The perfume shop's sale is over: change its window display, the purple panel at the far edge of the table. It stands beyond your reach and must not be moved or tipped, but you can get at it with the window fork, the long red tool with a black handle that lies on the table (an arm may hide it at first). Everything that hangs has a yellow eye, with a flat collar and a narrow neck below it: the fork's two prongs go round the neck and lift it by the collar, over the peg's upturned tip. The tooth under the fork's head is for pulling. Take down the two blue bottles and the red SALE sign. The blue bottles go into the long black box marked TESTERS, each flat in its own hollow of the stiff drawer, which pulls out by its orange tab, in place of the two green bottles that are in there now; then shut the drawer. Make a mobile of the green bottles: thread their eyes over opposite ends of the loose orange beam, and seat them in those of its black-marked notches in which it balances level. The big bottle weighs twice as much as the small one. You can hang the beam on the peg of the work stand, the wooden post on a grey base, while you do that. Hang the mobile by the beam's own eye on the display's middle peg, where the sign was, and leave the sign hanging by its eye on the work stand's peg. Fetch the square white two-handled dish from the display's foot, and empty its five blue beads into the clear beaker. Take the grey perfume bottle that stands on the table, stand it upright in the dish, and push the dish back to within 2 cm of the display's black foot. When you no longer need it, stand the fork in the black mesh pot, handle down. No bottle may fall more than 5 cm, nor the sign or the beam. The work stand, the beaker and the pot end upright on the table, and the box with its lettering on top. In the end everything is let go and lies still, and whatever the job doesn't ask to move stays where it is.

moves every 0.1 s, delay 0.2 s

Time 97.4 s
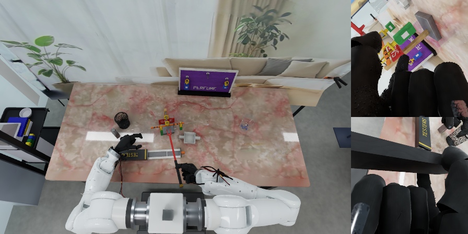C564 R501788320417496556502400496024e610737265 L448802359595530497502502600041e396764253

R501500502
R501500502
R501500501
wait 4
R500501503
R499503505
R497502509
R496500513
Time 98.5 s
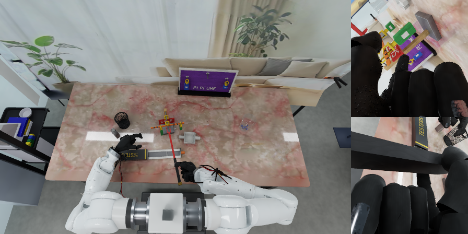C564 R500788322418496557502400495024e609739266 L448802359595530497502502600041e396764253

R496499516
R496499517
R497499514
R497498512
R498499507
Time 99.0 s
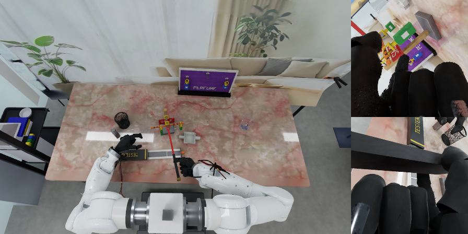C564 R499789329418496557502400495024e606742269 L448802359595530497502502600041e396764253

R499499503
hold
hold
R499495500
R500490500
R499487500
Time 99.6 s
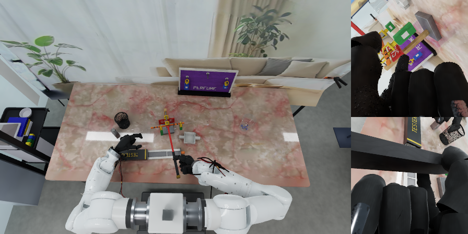C564 R499788331418496557501400495024e605743271 L448802359595530497502502600041e396764253

R500488500
R500492500
R500497500
R501500497
R501500494
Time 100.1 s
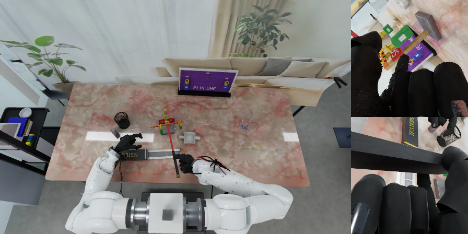C564 R498784331418496557502400495024e606742271 L448802359595530497502502600041e396764253

R502500486
R503500480
R505501481
R507501484
R515501494499501500490
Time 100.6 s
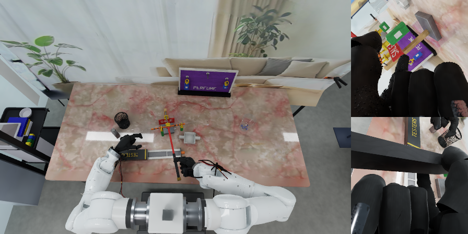C564 R500783326418495557502400494024e608739268 L448802359595530497502502600041e396764253

R521500502
R530499510500502500490
R537499514500503500490
R541501517500504499490
R541501519500503498490
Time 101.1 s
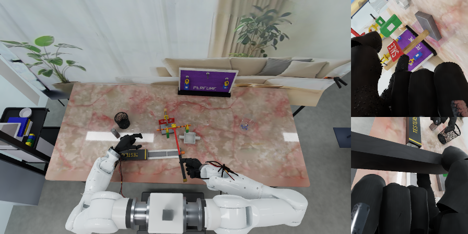C564 R509783326419495558503400495024e613729264 L448802359595530497502502600041e396764253

R538500523500503499490
R536499528500504499490
R531499533500504499490
R527498537501504500490
R521496543501505500490
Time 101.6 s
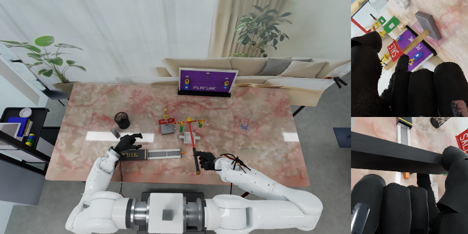C564 R528783337422496563502400497024e617715261 L448802359595530497502502600041e396764253

R517496546500505500490
R513495550501505501490
R513496552501505501490
R512496553500505501490
R511495554500506500490
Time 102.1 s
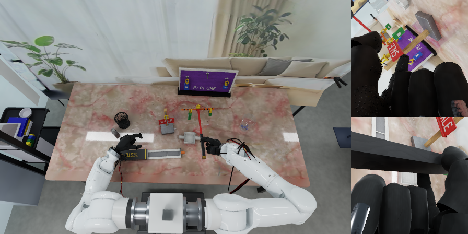C564 R538782358427496569502400497024e615723267 L448802359595530497502502600041e396764253

R511494552501506500490
R510494550501505501490
R510496545500505501490
R509496539500504501490
R507496531501503501490
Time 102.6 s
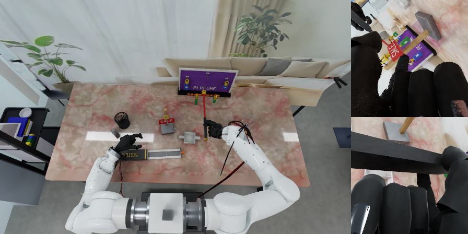C564 R543781383434497575503400498024e608734279 L448802359595530497502502600041e396764253

R505497525501503500490
R503498516
R502499510
R501500505
Re501495503
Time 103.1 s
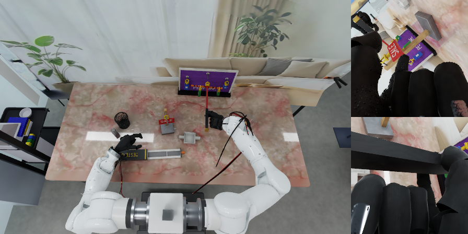C564 R546780395437496578503400497024e603737287 L448802359595530497502502600041e396764253

Re502495502
hold
hold
hold
hold
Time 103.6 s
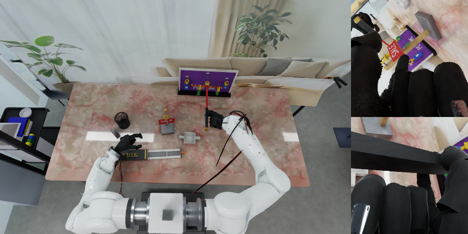C564 R546780396437496577503400497024e603736288 L448802359595530497502502600041e396764253

hold
hold
hold
hold
hold
hold
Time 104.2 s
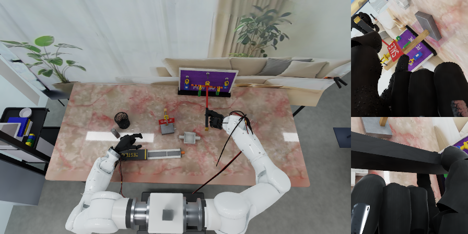C564 R546780396437496577503400497024e603736288 L448802359595530497502502600041e396764253

hold
hold
hold
hold
hold
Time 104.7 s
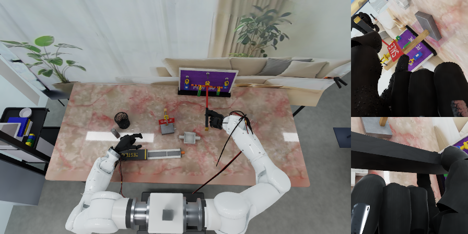C564 R546780396437496577503400497024e603736288 L448802359595530497502502600041e396764253

hold
hold
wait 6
R500499504
R501499507
R500499512
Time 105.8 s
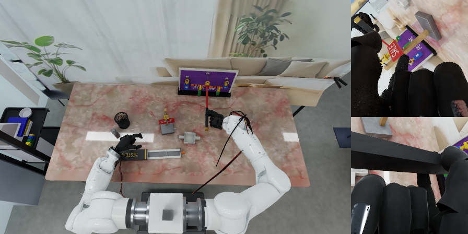C564 R546780396437496578503400497024e603736288 L448802359595530497502502600041e396764253

R499500515
R499500518
R500500521
R500500516e493494515
R500499511e496492510
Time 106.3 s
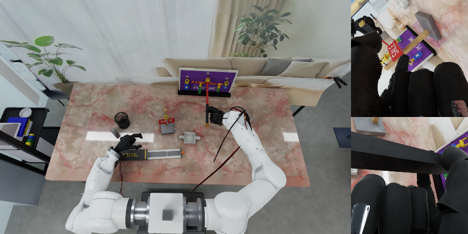C564 R547780403437496578503400497024e600737293 L448802359595530497502502600041e396764253

R500500505
hold
R498504500
R498507500
R498510499
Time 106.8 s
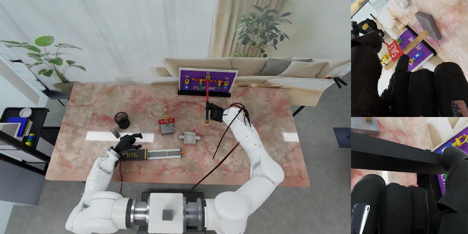C564 R548780407437496578503400497024e598735297 L448802359595530497502502600041e396764253

R498513499
R499513498
R499511498
R499507499
R498504499e501497502
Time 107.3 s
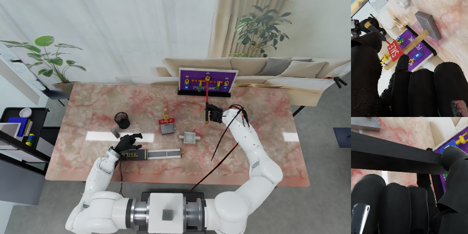C564 R548784407437495578503400496024e597736297 L448802359595530497502502600041e396764253

R498503499e501496502
hold
hold
hold
hold
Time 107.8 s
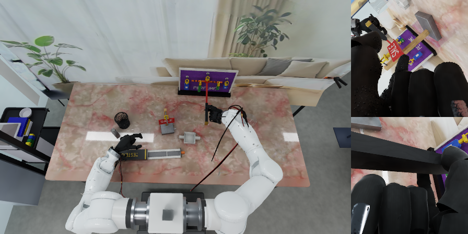C564 R547785407437496578503400497024e597736297 L448802359595530497502502600041e396764253

hold
R500501495
R501500492
R500500485
R499500481
R498501480
R497501480
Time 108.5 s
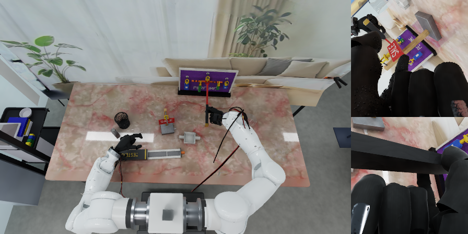C564 R548785403437496578503400497024e599735295 L448802359595530497502502600041e396764253

R488504485499499501490
R480507490499498501490
R463512491499495500490
R450517490498493500490
R449517491498493501490
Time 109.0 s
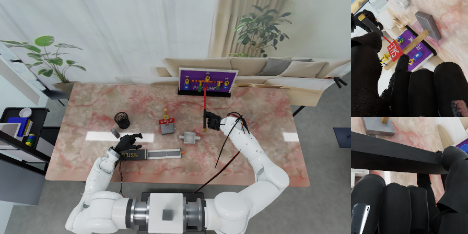C564 R542787396436496577503400498024e601736291 L448802359595530497502502600041e396764253

R456515494498495501490
R472511505498497500490
R482506515
R494501518
R497499514
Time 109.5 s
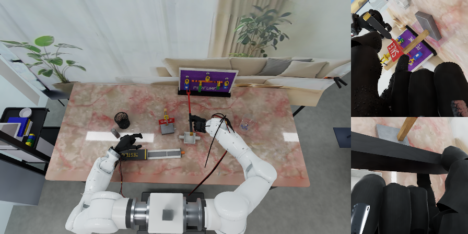C564 R522794395429499571503400502024e593741297 L448802359595530497502502600041e396764253

R499499508
R498499503
hold
hold
hold
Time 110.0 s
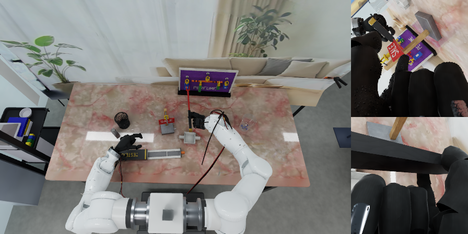C564 R522795400429499571503400502024e589742301 L448802359595530497502502600041e396764253

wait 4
R500498503
R500498506
R500499510
R500500513
R499500516
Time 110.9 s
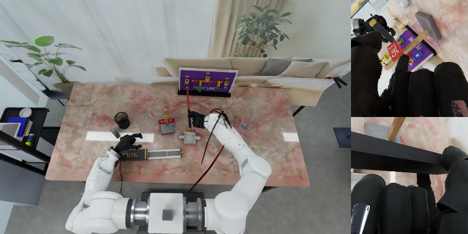C564 R521794402429498571504400501024e588741302 L448802359595530497502502600041e396764253

R499500517
R500500515
R501500513
R501500507
R500500502
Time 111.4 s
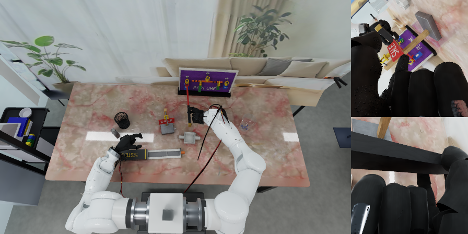C564 R521794409429498571504400501024e583741307 L448802359595530497502502600041e396764253

hold
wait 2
R500497500 L508499498500503499500
R500494500 L516499496500506498500
R500490500 L535498492499511495500
R501488501 L551497489499516493500
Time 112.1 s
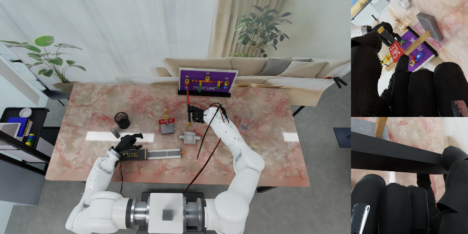C564 R521794410429499571503400502024e582740308 L449801358595530495505502600041e396764255

R501489501 L561496492499518492500
R501490501 L562496498499517492500
R501494500 L563496504499515493500
R501497501e503493502 L562497509500514494500
R501499498e505493500 L552496509500511495500
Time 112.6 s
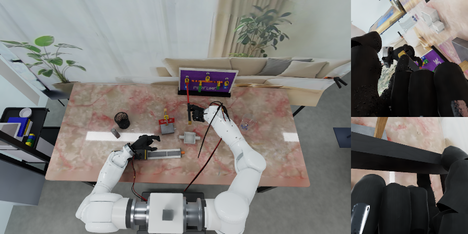C564 R521790410429499571503400502024e583739308 L476800354593518468532502595041e404769265

R502499495 L543496509499509496500
R500499487 L528498506500506497500
R499500480 L519499504500504498500
R500501474500499501490 L508501501
R501501473500498501490 L504500500
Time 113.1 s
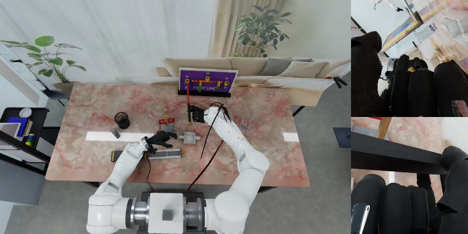C564 R521789407429499571503400501024e587737306 L497799357588511453547500588041e417772279

R509500468500493500490
R516499463500488500490
R525500457500484500490
R526500453500482500490
R529500452500482500490
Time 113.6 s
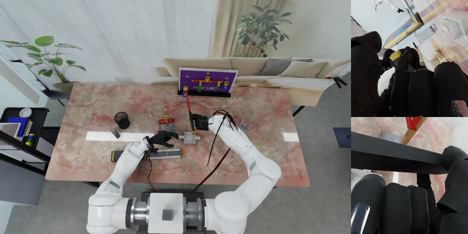C564 R524788391420497560504400501024e597735297 L498799357587511452548500588041e418772280

R528500451500482500490
R528500452500482500490
R527499453500482500490
R527500454501482500490
R527501453501482500490
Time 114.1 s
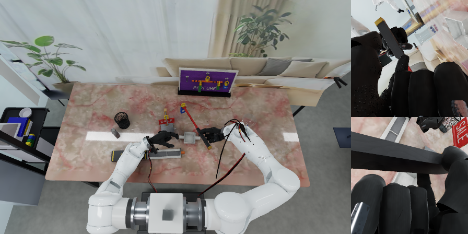C564 R537788365404497529504400501024e609726284 L498799357587510452548500588041e418772281

R527503453500482500490
R527503453500482500490
R525503455500483501490
R524503458500484501490
R520503465500487500490
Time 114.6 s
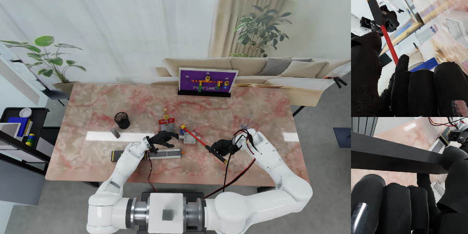C564 R550789341400496495504400501024e614719275 L498799357587510452548500588041e418772281

R516503471500490500490
R510502480500493500490
R507501487499496500490
R503500494
R501501497
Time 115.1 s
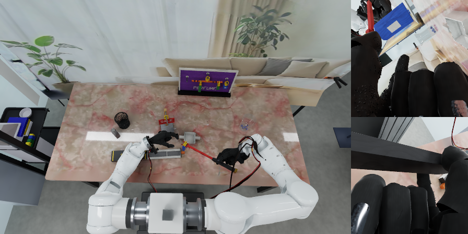C564 R558790326403496475504400501024e616716270 L498799357587510452548500588041e418772281

hold
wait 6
L506501498500503500500
L512503495500505500500
L520505492499508499500
L526507489499510499500
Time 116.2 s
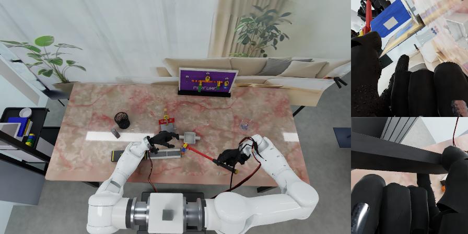C564 R559790325403496474504400502024e616716270 L500799356586510450550500586041e419772282

L524505489499506500500
L519501489
L513500490
L511499492
L506500496
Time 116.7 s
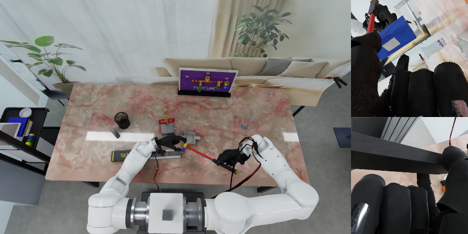C564 R559790325403496474504400502024e616716270 L510802351581509442559501581041e425772285

L502500499
L500500500500500500460
L500500500500500500460
L500500500500500500476
L500500500500500500476
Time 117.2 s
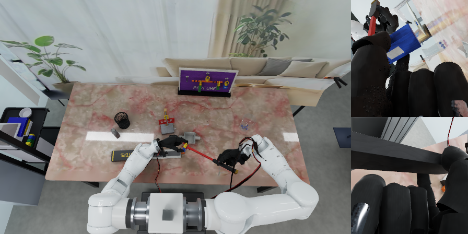C564 R559790325403496474504400502024e616716270 L512801349581509441559501581027e426773283

L500500500500500500476
hold
L500496500
L500493500
L499495500
hold
L492501504
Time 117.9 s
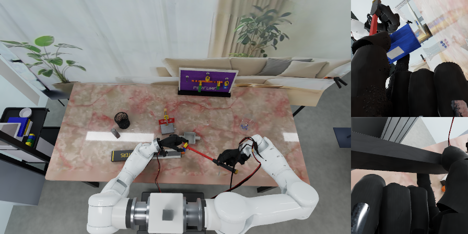C564 R559790325403496474504400502024e616716270 L513800349581509441559501581027e425773283

L485501507
L477501511501499502490
L473501513501499503490
L473502508503496511490
L475505503506493519490
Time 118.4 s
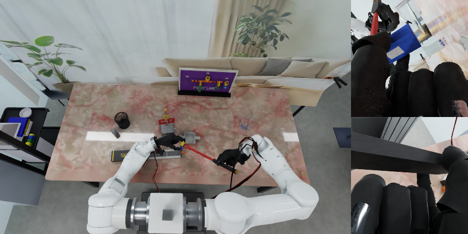C564 R559790325403496474504400502024e616716270 L507800352580510441559501581027e422772283

R502500509500504500490 L475502497508492522490
R504501517500509500490 L476501495508492523490
R508502535500518499490 L476501494508492524490
R511503548499525499490 L477502494508492524490
R514504553499528500490 L477503494508492524490
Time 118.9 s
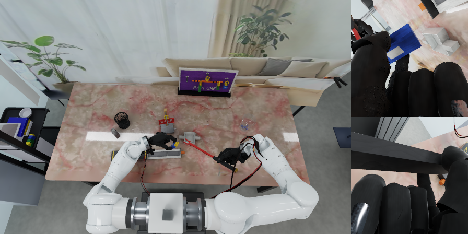C564 R560790330401495485504400502024e616716270 L494803354577546455545512589027e407769274

R514505554499529500490 L477504494507492524490
R513505554499528499490 L478505493507492524490
R512504553500528499490 L479507493507492525490
R512503553500528499490 L480509492507493525490
R512504553499528499490 L480510492507493524490
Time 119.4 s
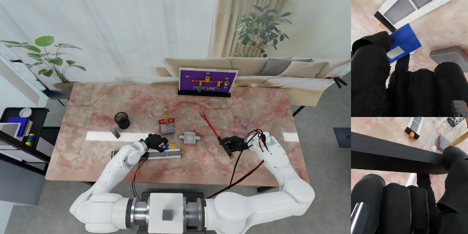C564 R567792358407496536505400501024e614719273 L481807352552582475523514596027e397765266

R511503554499527500490 L480512492507493524490
R510503553499527500490 L481513492506493524490
R508502547500519500490 L482513493506493523490
R505501541500511500490 L484512494506493522490
R505499531500506500490 L491517494504495515490
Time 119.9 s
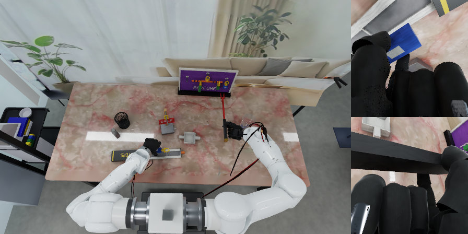C564 R574794385436498577504400501024e611725280 L469814350511599493503506600027e395763265

R502497521 L496522496502497509490
R502498510 L496521498500499505490
R500498505 L499516498
R500498502 L499507500
R499498502 L500503499
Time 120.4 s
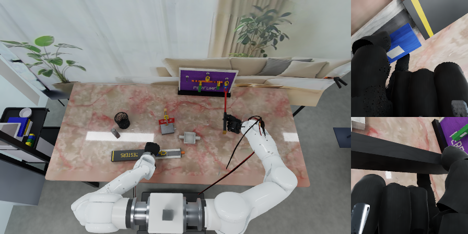C564 R576794396442498581504400501024e607728287 L464822349491600499496500600027e398765266

R499498501
R499498501
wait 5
R500501503 L500503500502498498490
R499501505 L500507499503496497490
R501501510 L499510498501497499490
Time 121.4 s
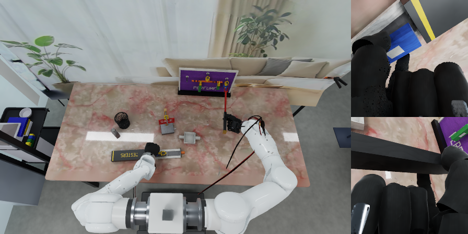C564 R576794397442498581504400500024e606729288 L464823349492600500495500600027e398766265

R502501514 L499510499
R503501516 L499505500
R503501515
R504501513
R503501511
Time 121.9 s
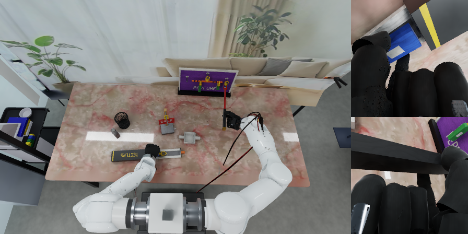C564 R576794402442498581504400500024e603730293 L464827349493600502493498600027e399767263

R503501506
R502501502
R502501500
hold
hold
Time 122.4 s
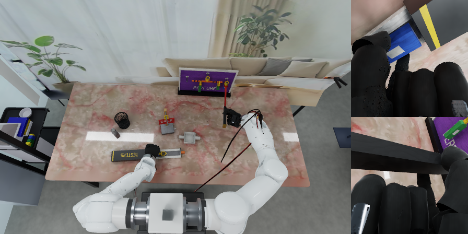C564 R577794406442498581504400500024e600731296 L464827349493600502493498600027e399767263

hold
L500500500501500500514
L500500500501500500514
R500497499 L500492500500500500511
R500494499 L500484500
R500490500 L502475502500501497500
R501488501 L503470503500502494500
